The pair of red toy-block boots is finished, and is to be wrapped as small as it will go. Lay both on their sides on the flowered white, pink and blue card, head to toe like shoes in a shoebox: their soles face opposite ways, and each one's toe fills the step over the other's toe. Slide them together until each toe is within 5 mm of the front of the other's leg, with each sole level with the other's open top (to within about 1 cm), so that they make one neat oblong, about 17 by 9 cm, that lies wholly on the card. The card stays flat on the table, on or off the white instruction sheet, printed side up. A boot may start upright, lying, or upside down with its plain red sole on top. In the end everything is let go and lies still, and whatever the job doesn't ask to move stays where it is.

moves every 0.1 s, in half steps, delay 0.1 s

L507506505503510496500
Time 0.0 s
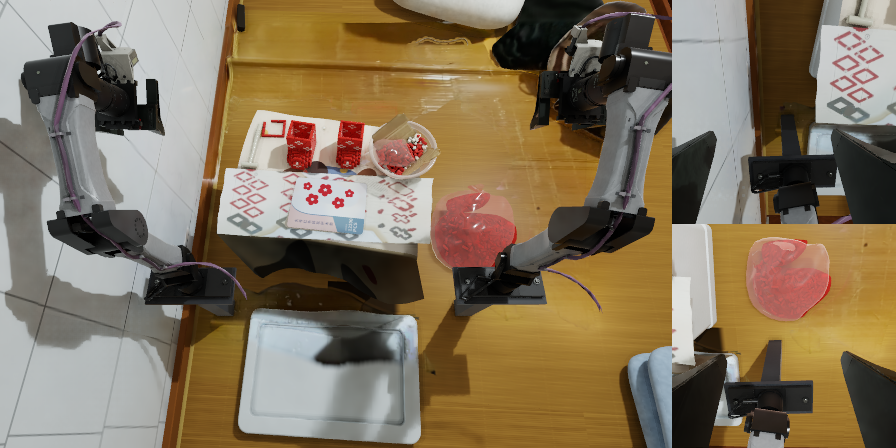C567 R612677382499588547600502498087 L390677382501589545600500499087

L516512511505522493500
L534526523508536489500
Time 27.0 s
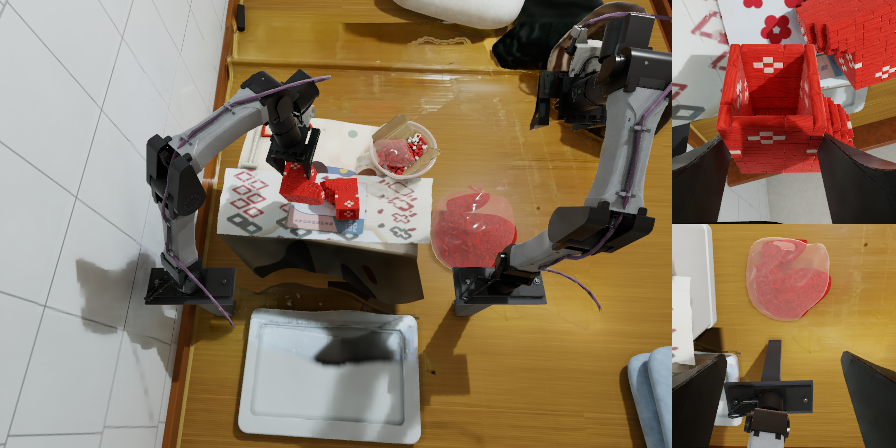C567 R612677382499588547600502498087 L471715374516599497596484479062

L489570494488478522490
L489564494488482520490
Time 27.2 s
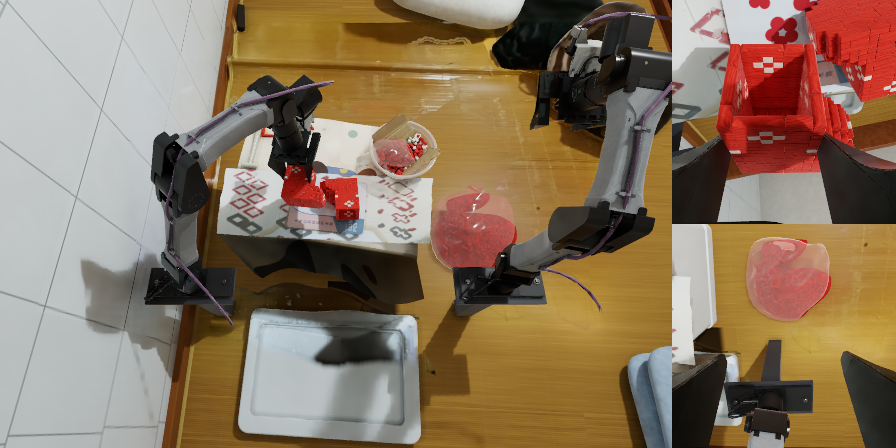C567 R612677382499588547600502498087 L471720373512599494598487484062

L489548496493486517490
L489542496493486515490
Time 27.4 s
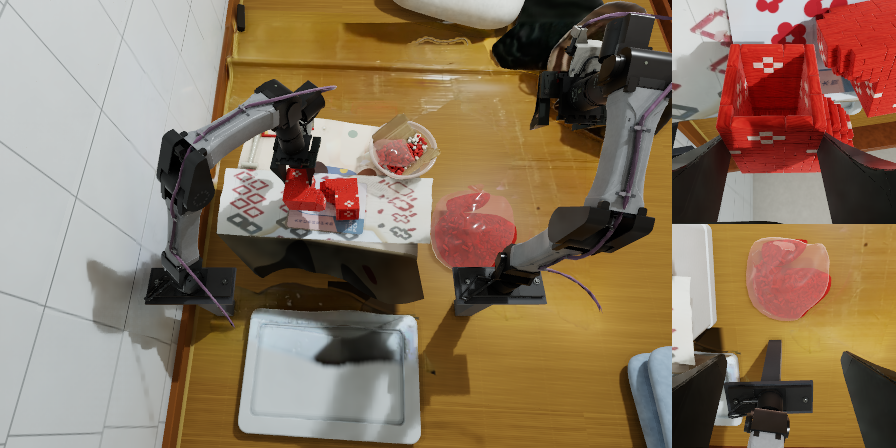C567 R612677382499588547600502498087 L471724373509599491599490488062

L489536496495488515490
L489536496493488515490
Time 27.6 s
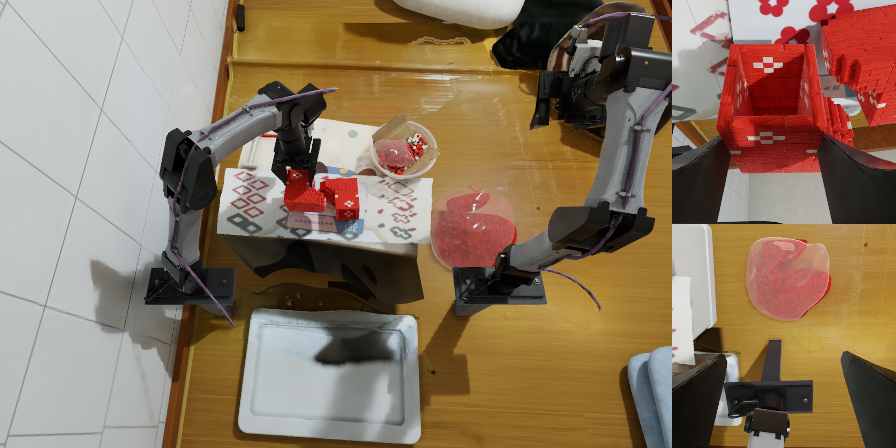C567 R612677382499588547600502498087 L471726373507599489599492491062

L489536496495490513490
L489532496495490513490
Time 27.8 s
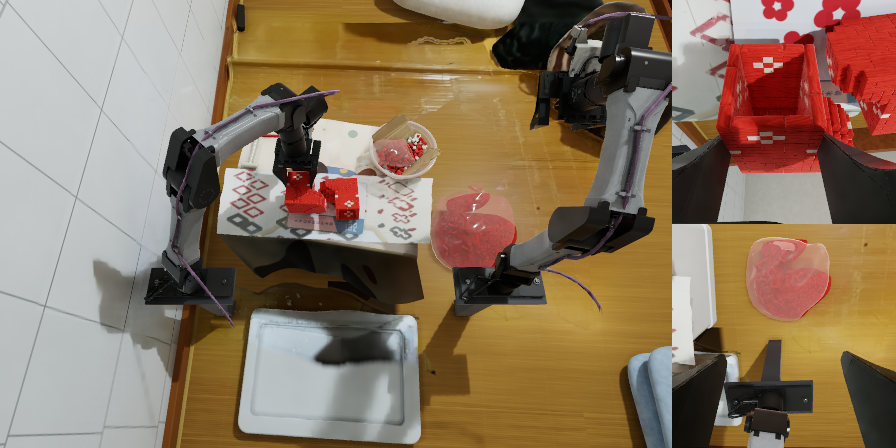C567 R612677382499588547600502498087 L471728373505599488600494493062

L489528496495490513490
L489532496495490513490
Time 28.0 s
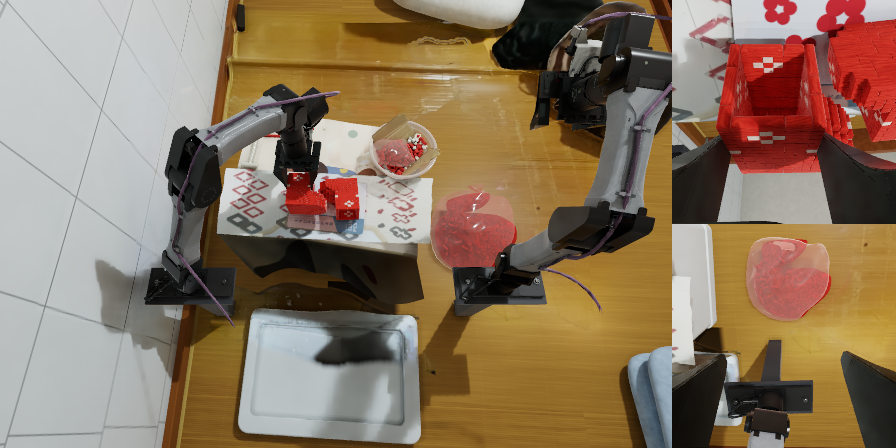C567 R612677382499588547600502498087 L471730373504599487600496495062

L489526496496492511490
L489516496498494510490
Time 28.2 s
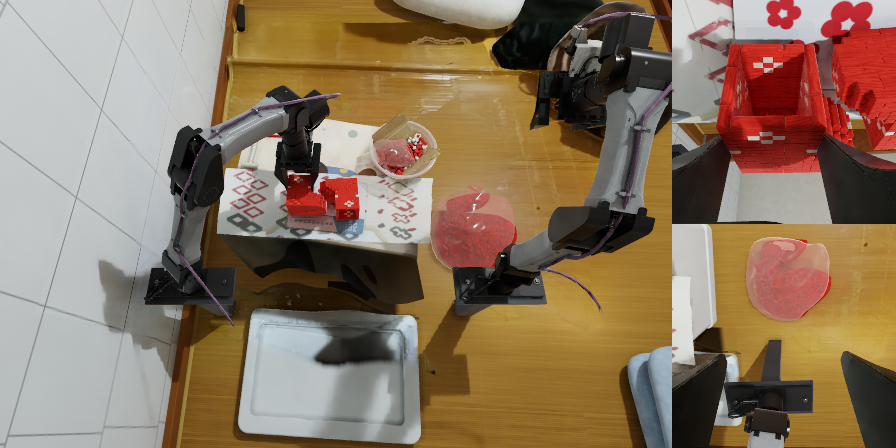C567 R612677382499588547600502498087 L471731373502599486600497496062

L489512496498496508490
L489510496500496508490
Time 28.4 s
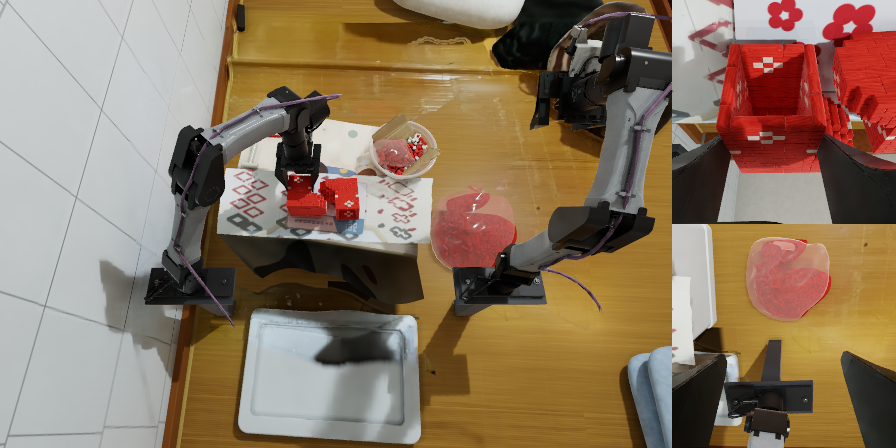C567 R612677382499588547600502498087 L471732373502599485600497497062

L488510498500496508490
L489510496500496508490
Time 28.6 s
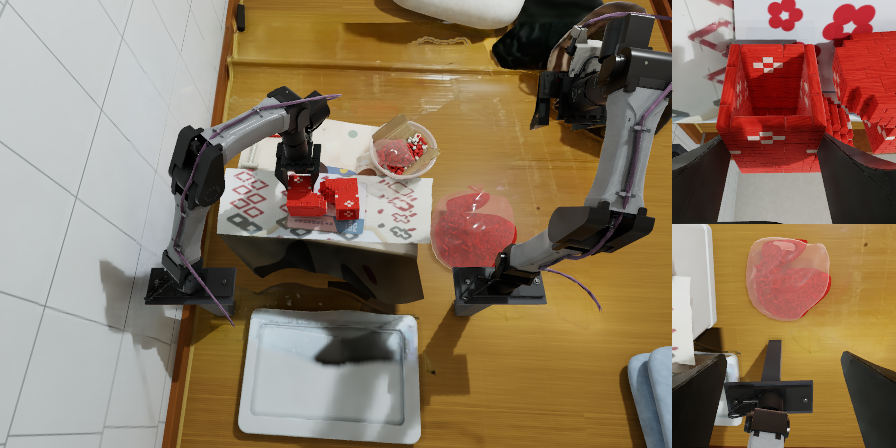C567 R612677382499588547600502498087 L471732373502599485600498497062

L491510496499498506490
L491510494
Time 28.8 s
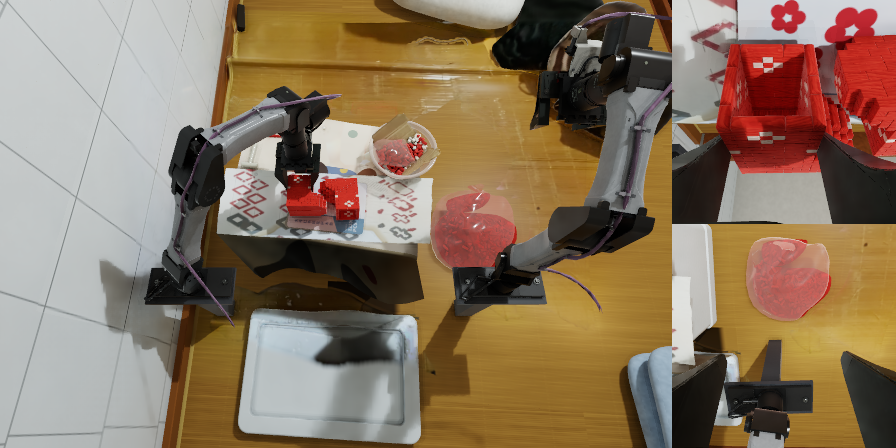C567 R612677382499588547600502498087 L470732373501599486600499498062

L494506497
L496504497
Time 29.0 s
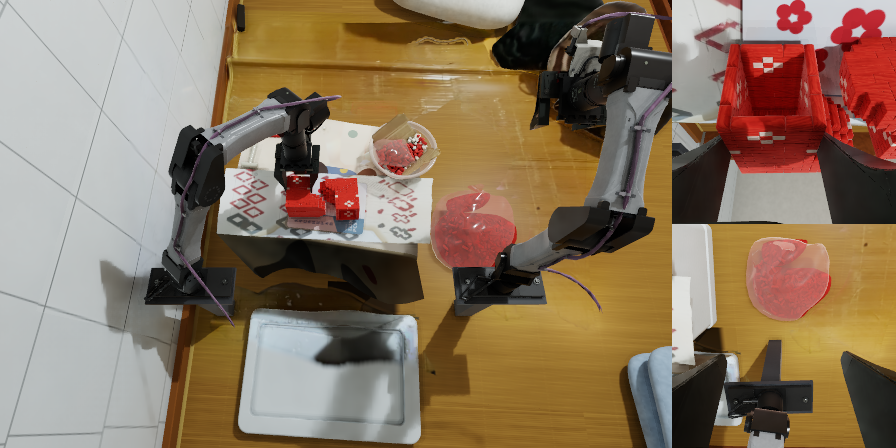C567 R612677382499588547600502498087 L470733373499599485600500498062

hold
hold
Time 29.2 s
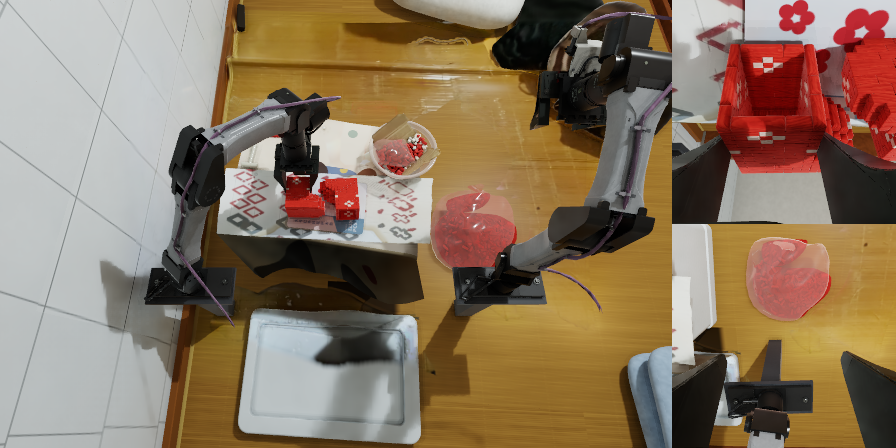C567 R612677382499588547600502498087 L469733373499599485600501499062

hold
hold
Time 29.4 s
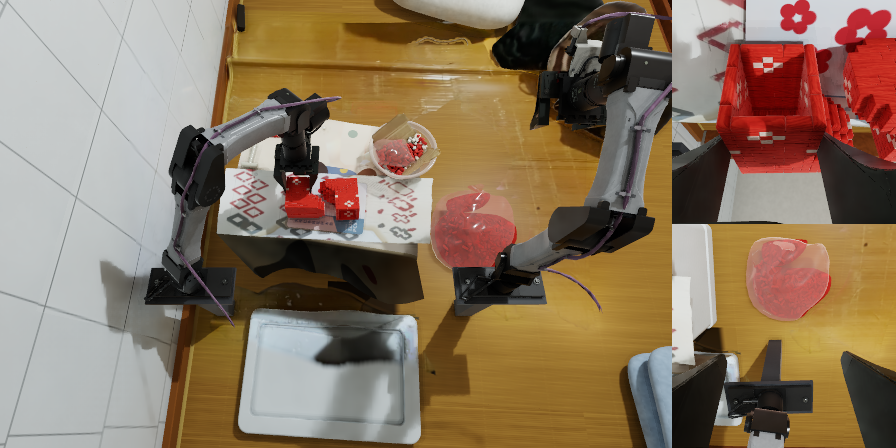C567 R612677382499588547600502498087 L469733373499599485600501498062

L511502498
L521506496
L527506497
L526502501
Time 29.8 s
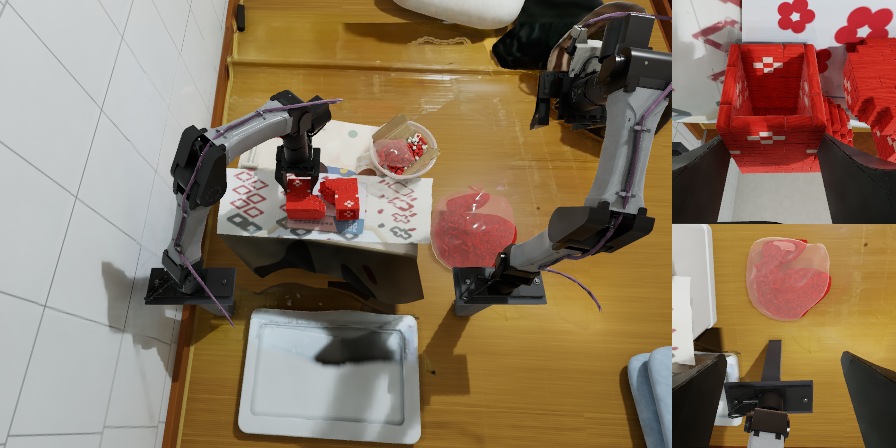C567 R612677382499588547600502498087 L470735371497599483600503498062

L527494509
L529492510
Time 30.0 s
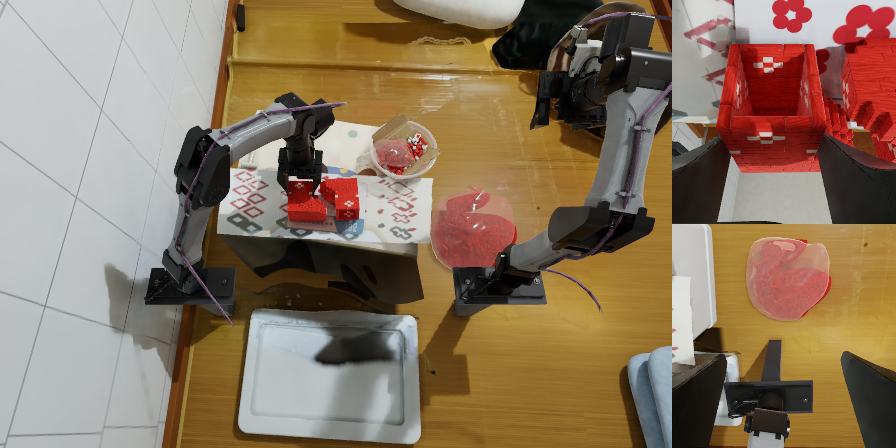C567 R612677382499588547600502498087 L471735371497599484600503498062

L531492508
L527494507
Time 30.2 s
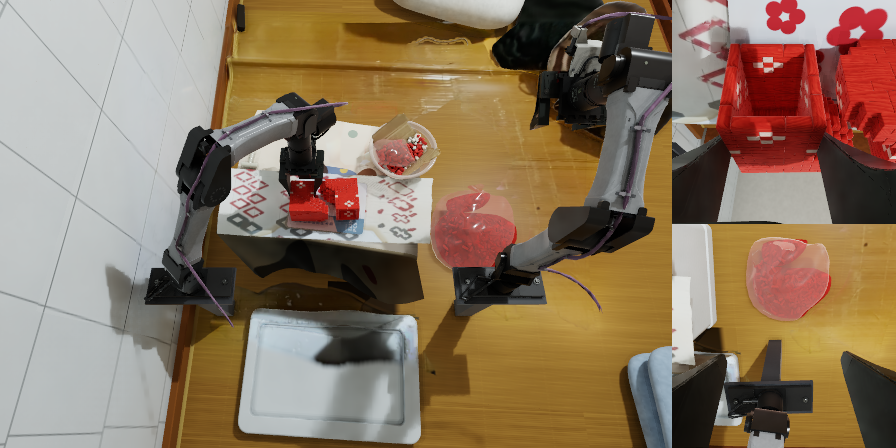C567 R612677382499588547600502498087 L473735371497599484600503498062

L525494509
L525494509
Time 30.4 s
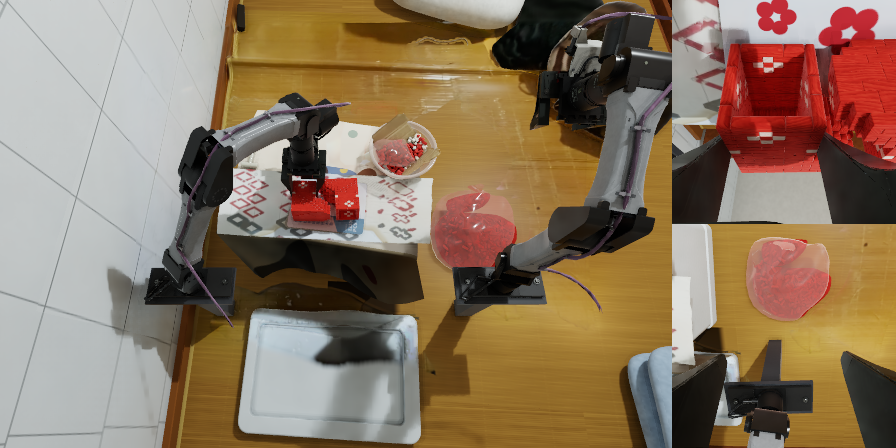C567 R612677382499588547600502498087 L473735371497599484600503498062

L522494510
L519494508
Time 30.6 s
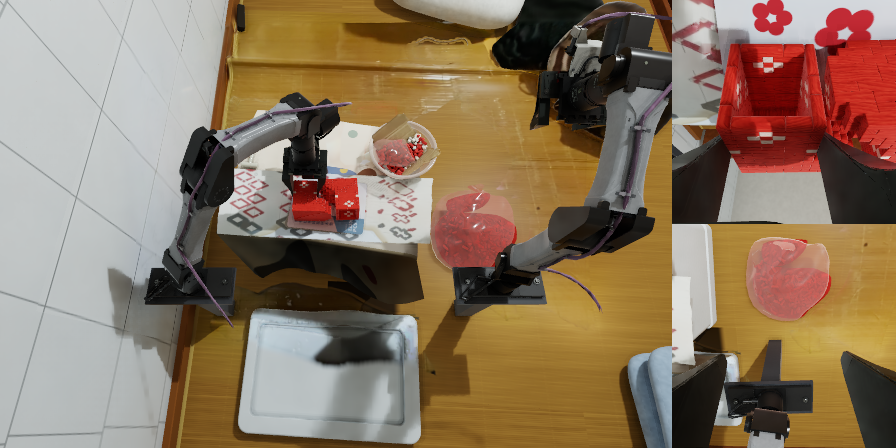C567 R612677382499588547600502498087 L474735371497599484600503498062

L515494507
L515494507
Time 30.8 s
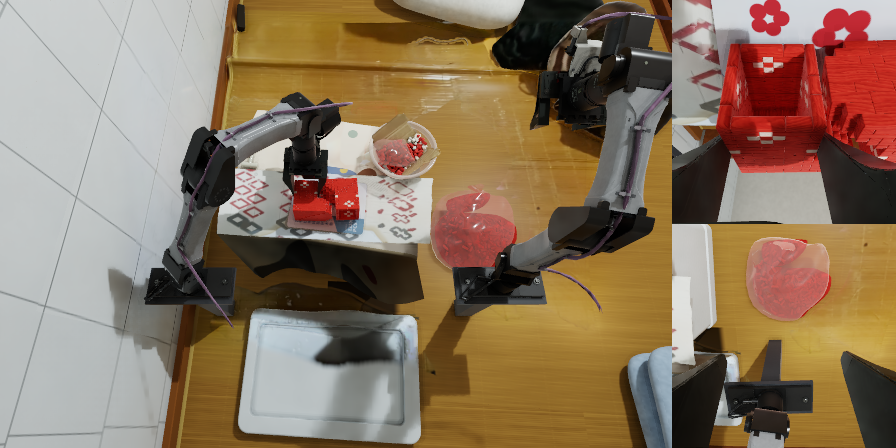C567 R612677382499588547600502498087 L474735371497599484600503498062

L515494507
L515494507
L513494507
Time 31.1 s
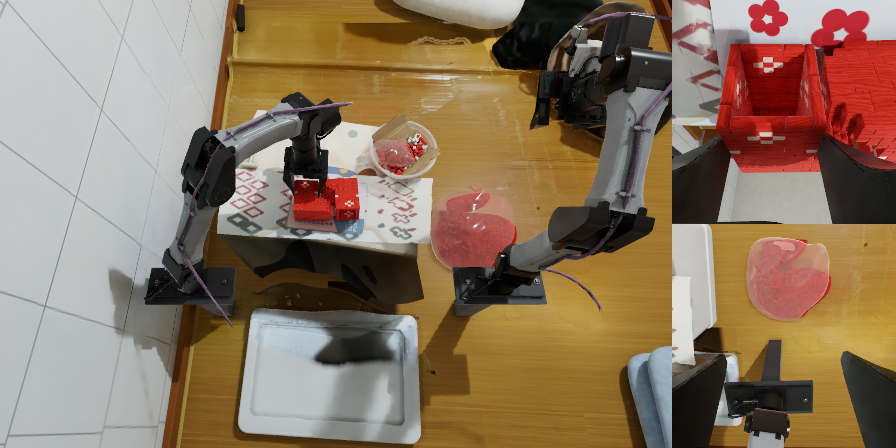C567 R612677382499588547600502498087 L475735372497599485600503498062

L509494506
L506494503
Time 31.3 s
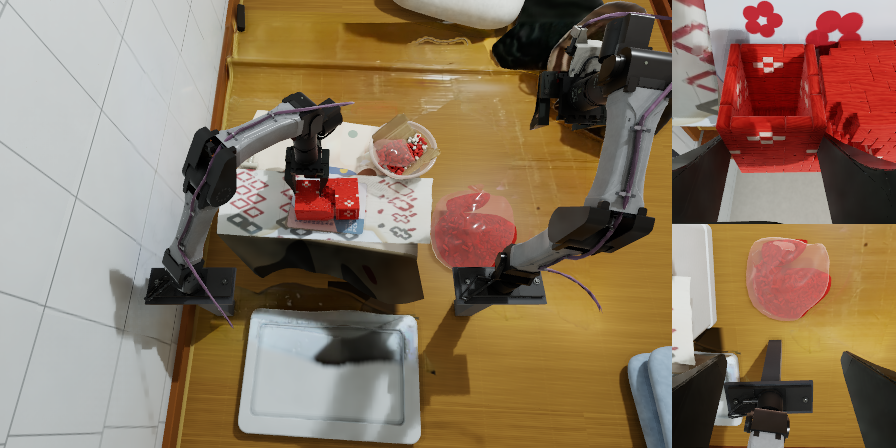C567 R612677382499588547600502498087 L476735372497599485600502498062

L504494503
L502494502
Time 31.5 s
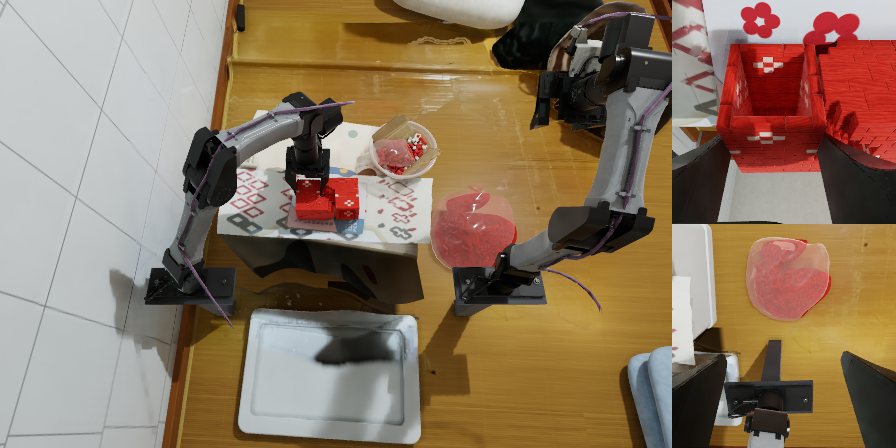C567 R612677382499588547600502498087 L476735372498599485600502498062

L502496502
hold
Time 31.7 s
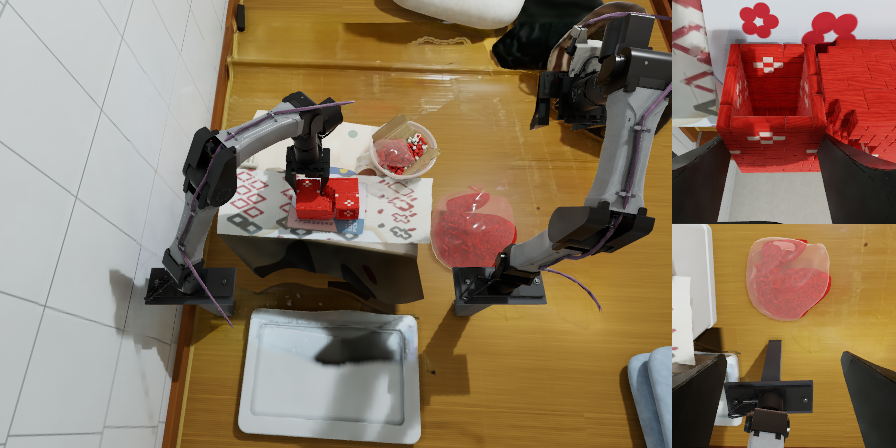C567 R612677382499588547600502498087 L476735372498599485600502498062

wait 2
L500502500
L500506500
L500506500500500500514
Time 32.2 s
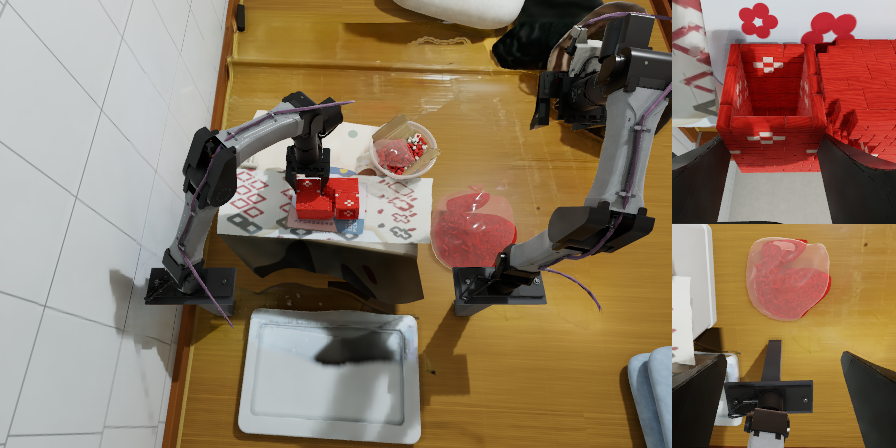C567 R612677382499588547600502498087 L477735372499599486600501498062

L496504497498500502509
L494504497498500502506
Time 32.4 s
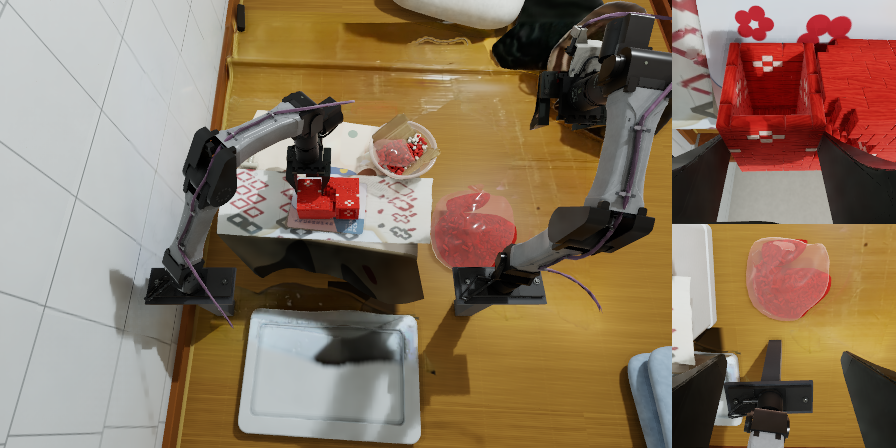C567 R612677382499588547600502498087 L477735372500599485600500498072

L494504499
L492506498
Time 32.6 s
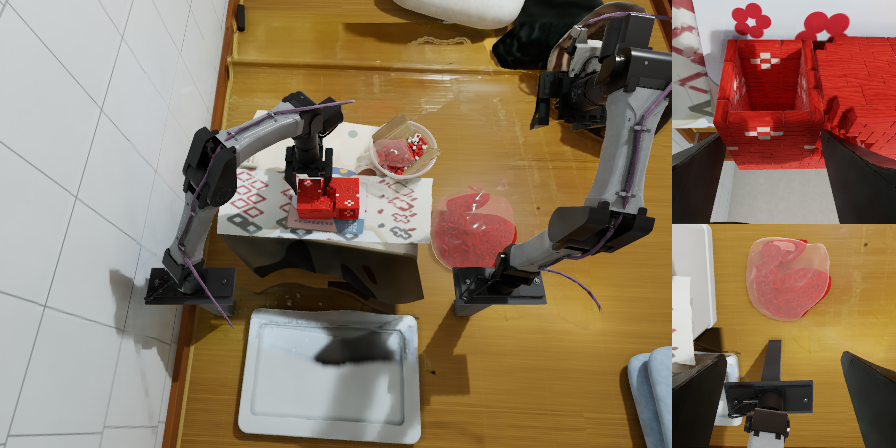C567 R612677382499588547600502498087 L477735372500599485600500499071

L492506498
L494506499
L494498499
L494490499
L496476499
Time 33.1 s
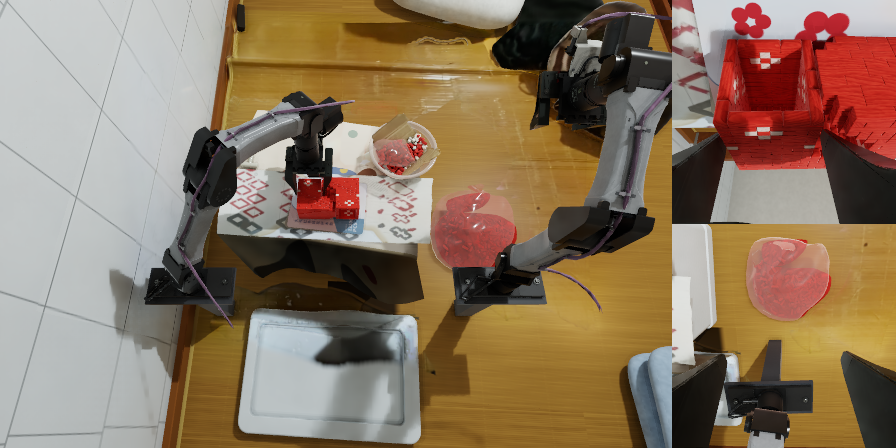C567 R612677382499588547600502498087 L477735372500599485600500499071

L500460502
L497440504504500499505
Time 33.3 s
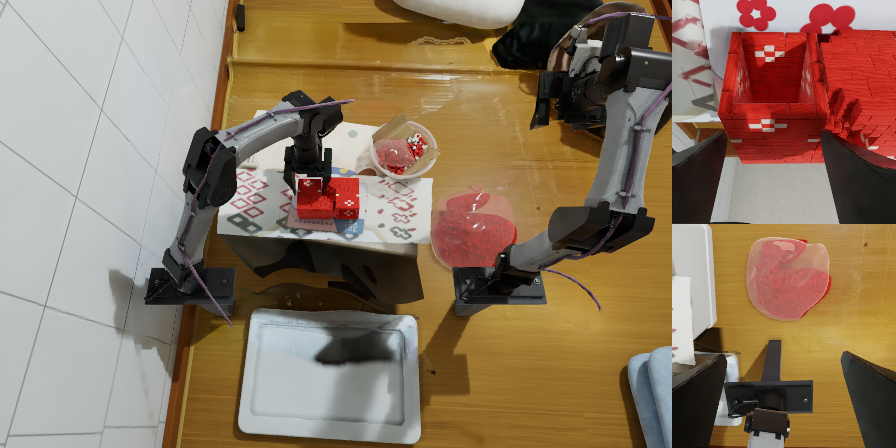C567 R612677382499588547600502498087 L476732371499599484600501499071

L492428500504500499505
L457416500511500498515
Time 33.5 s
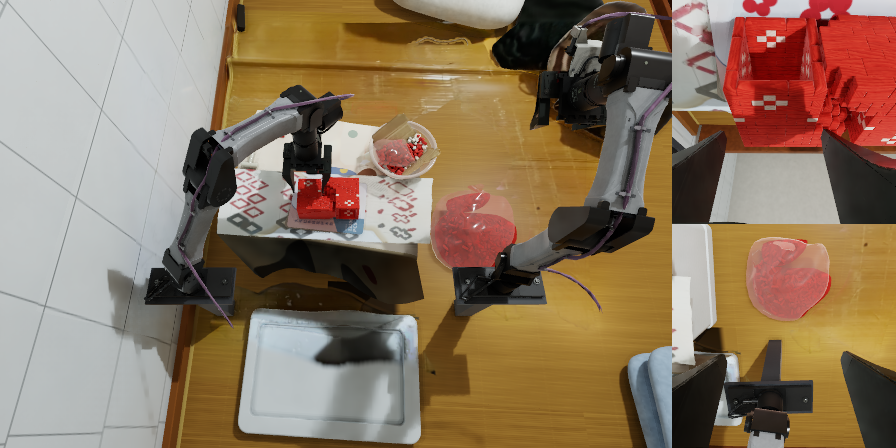C567 R612677382499588547600502498087 L476728371498598483600502499074

L428404503517502495512
L416412504519502496507
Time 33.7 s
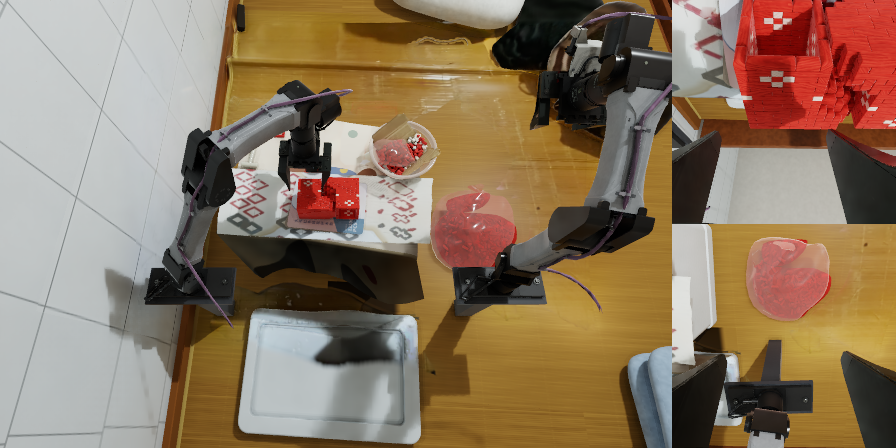C567 R612677382499588547600502498087 L474724370498599483600502499083

L422432505519502497500
L436466502512504502500
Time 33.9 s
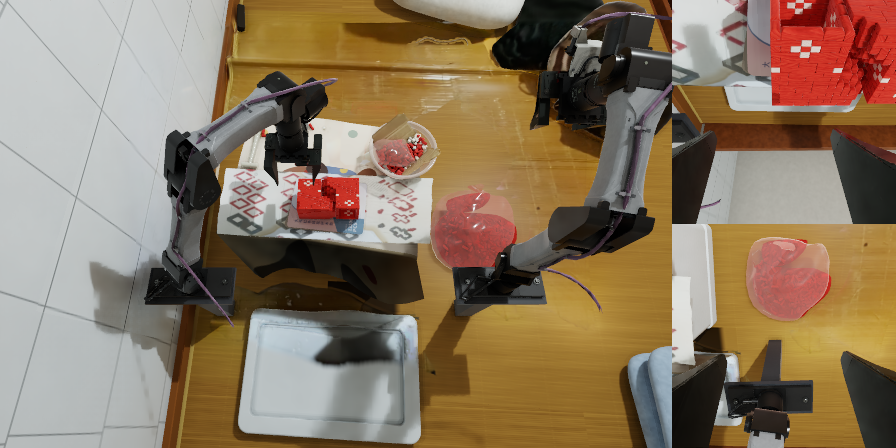C567 R612677382499588547600502498087 L467715371502599490600498500086

L447486498507504505500
L453490499505504505500
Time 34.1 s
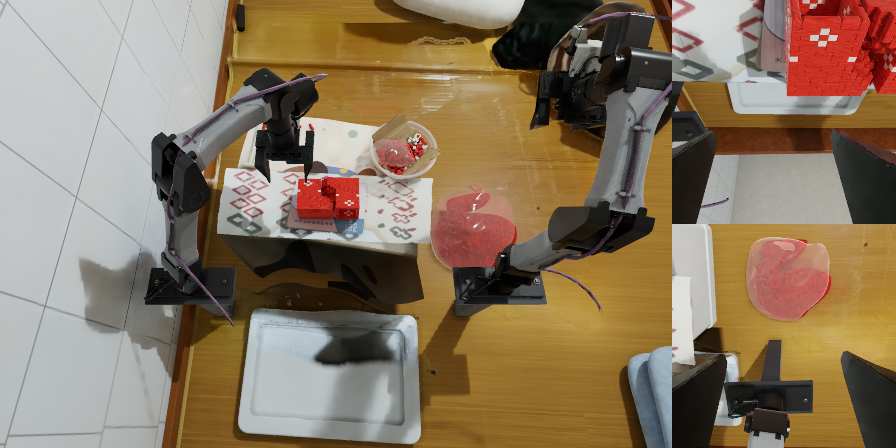C567 R612677382499588547600502498087 L464714370500600490600500499086

L459484502508502502500
L465478503508502500500
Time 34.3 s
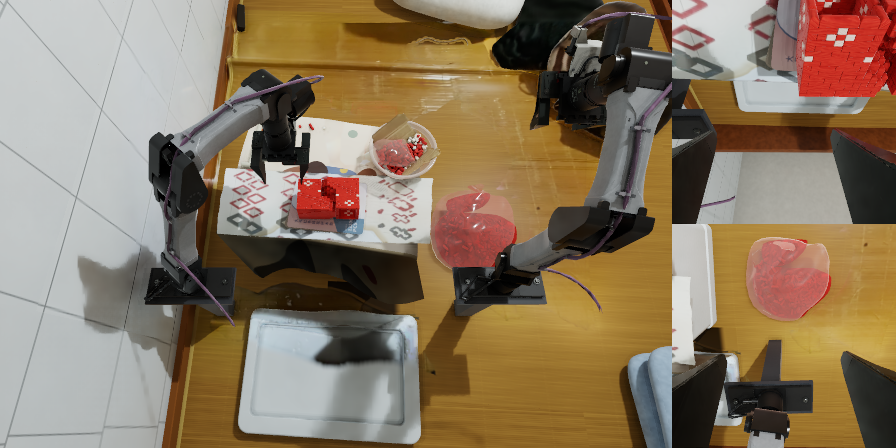C567 R612677382499588547600502498087 L462715370499599490600501499086

L467480504508502500500
L469482502508502502500
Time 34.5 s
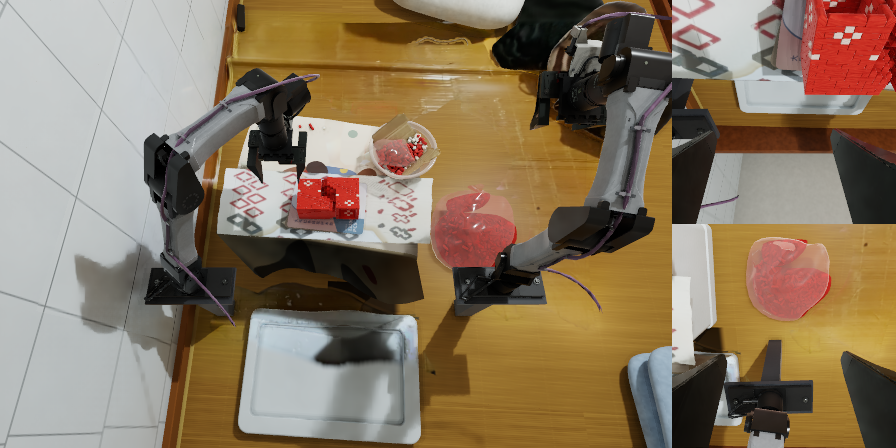C567 R612677382499588547600502498087 L460713370500600491600500499086

L467484502508502502500
L471486503508502502500
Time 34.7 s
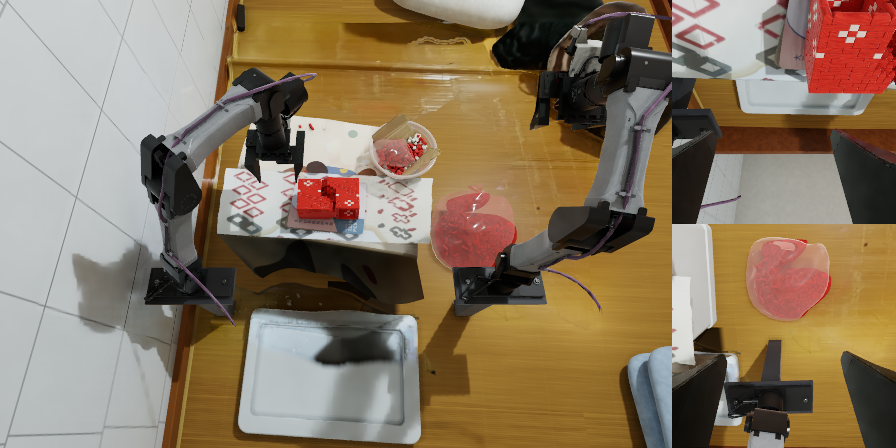C567 R612677382499588547600502498087 L459713370500600491600500499086

L475486503508502502500
L481488503506502501500
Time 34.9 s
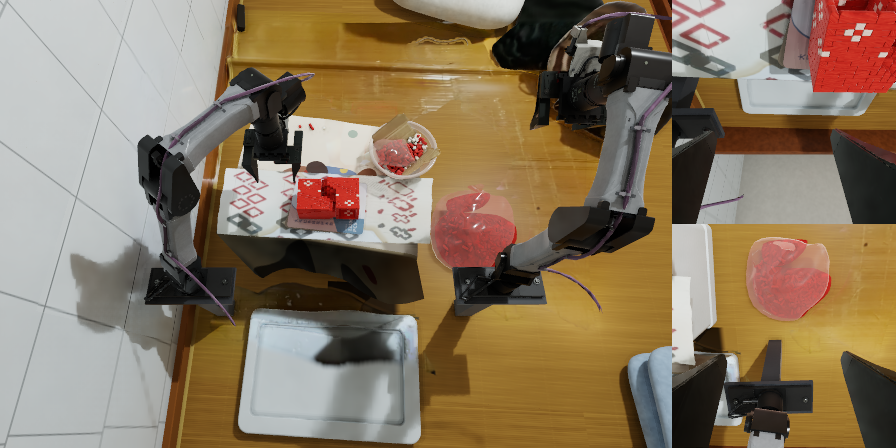C567 R612677382499588547600502498087 L458713370499600492600501499086

L483490503506502501500
L483490503
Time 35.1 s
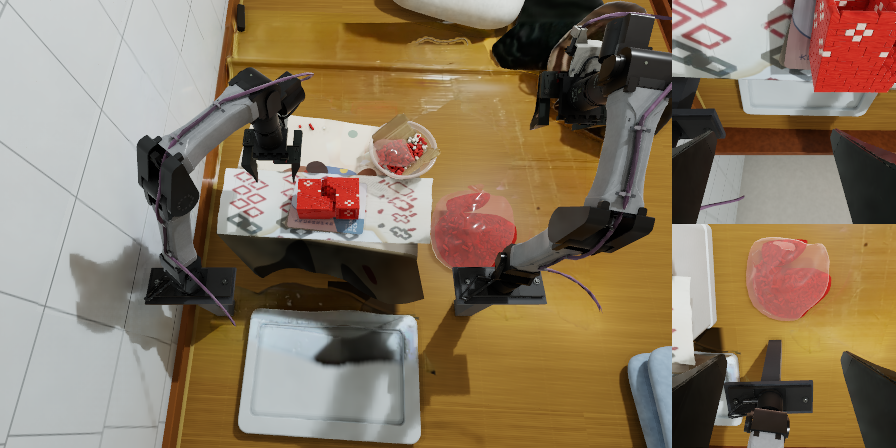C567 R612677382499588547600502498087 L458712370499600492600501499086

L483490503
L487492502
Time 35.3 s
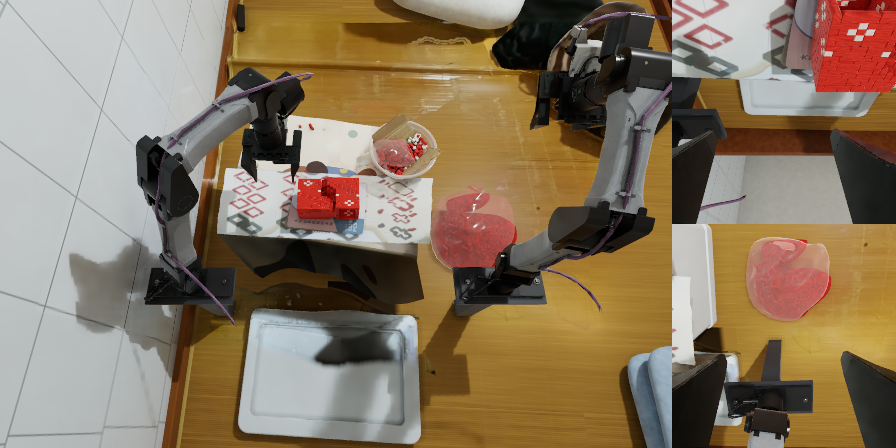C567 R612677382499588547600502498087 L457712370499600493600501499086

L492494500
L498500502
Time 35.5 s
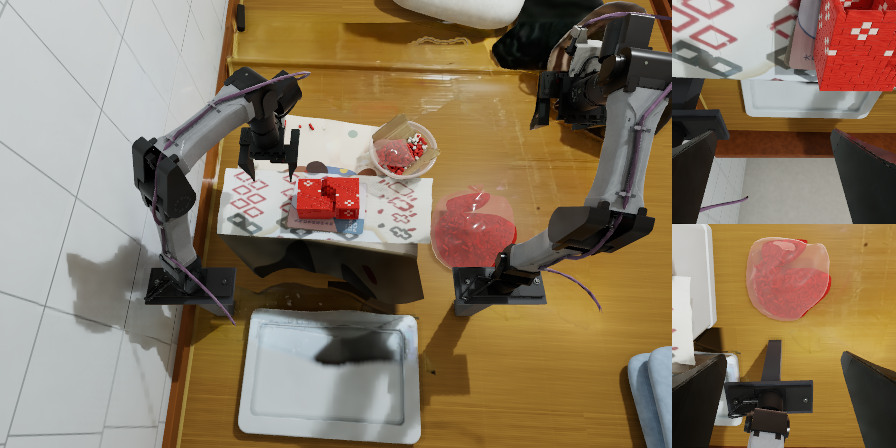C567 R612677382499588547600502498087 L456711370499600495600501498086

hold
hold
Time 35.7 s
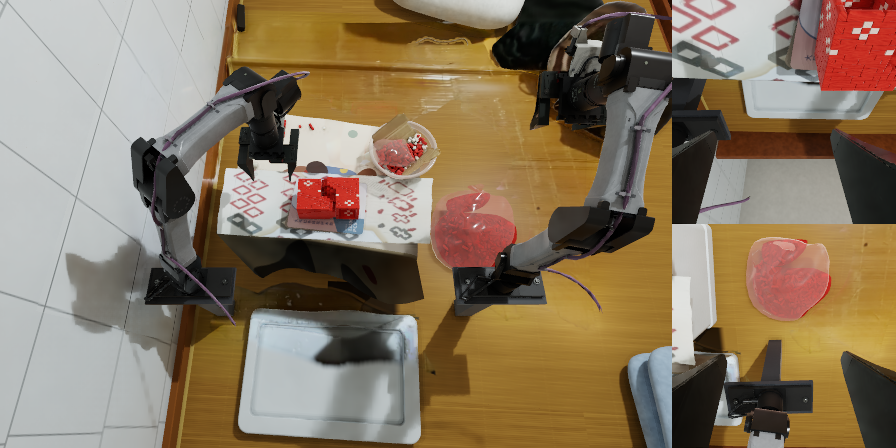C567 R612677382499588547600502498087 L456711370499600495600501498086

hold
hold
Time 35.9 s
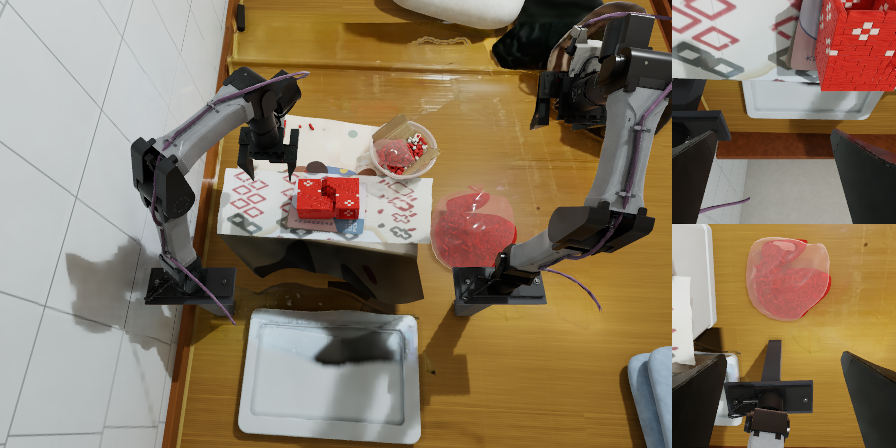C567 R612677382499588547600502498087 L456711370499600495600501498086

hold
hold
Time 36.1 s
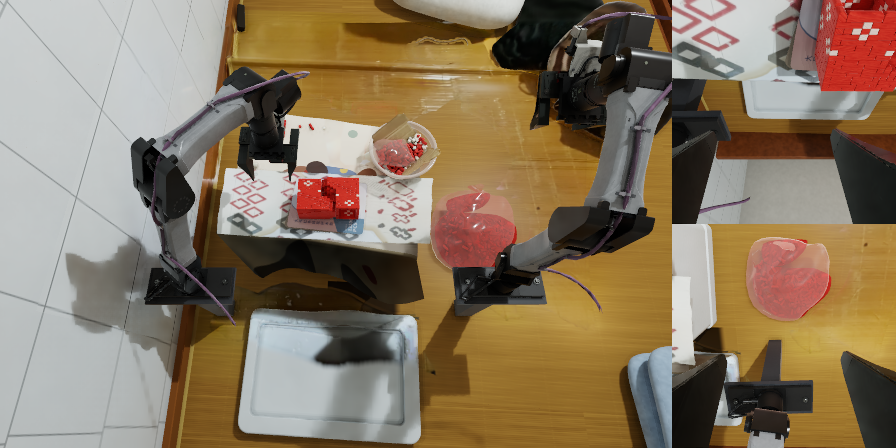C567 R612677382499588547600502498087 L456711370499600495600501498086

hold
hold
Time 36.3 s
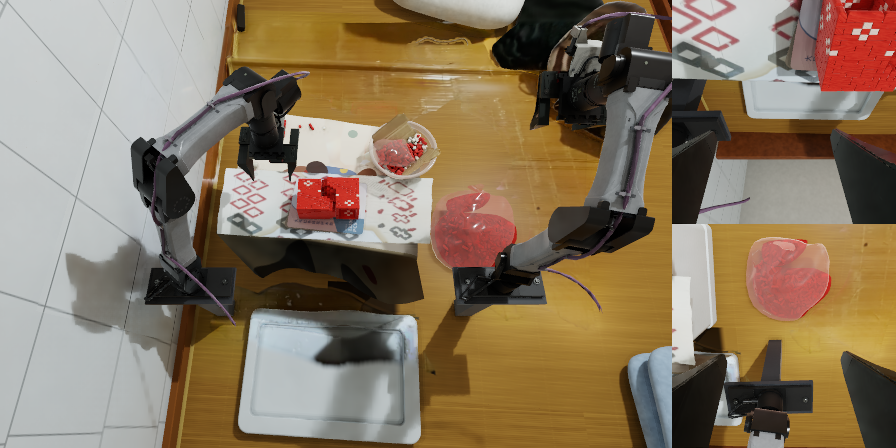C567 R612677382499588547600502498087 L456711370499600495600501498086

hold
hold
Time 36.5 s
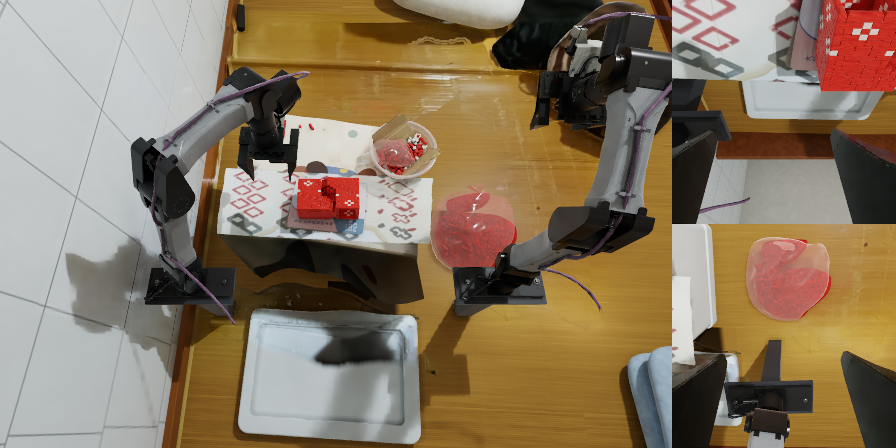C567 R612677382499588547600502498087 L456711370499600495600501498086

hold
hold
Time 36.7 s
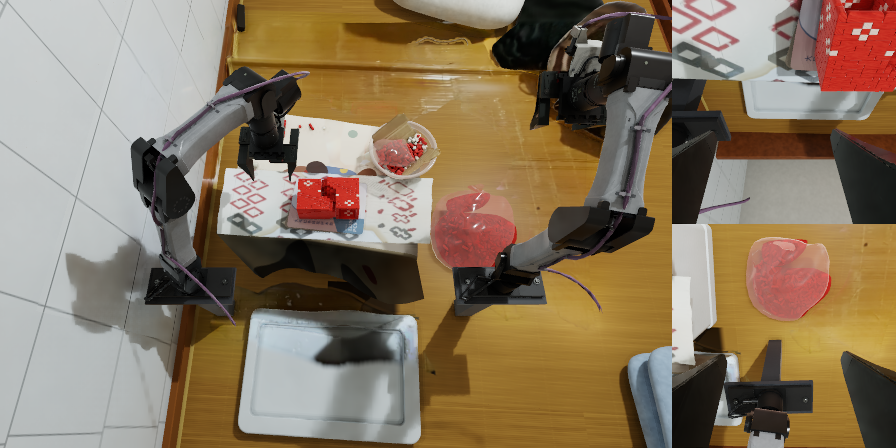C567 R612677382499588547600502498087 L456711370499600495600501498086

hold
hold
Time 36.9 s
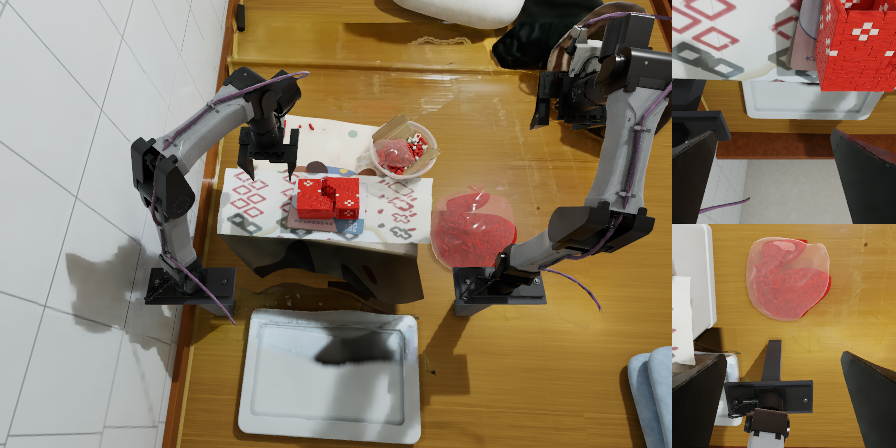C567 R612677382499588547600502498087 L456711370499600495600501498086

done
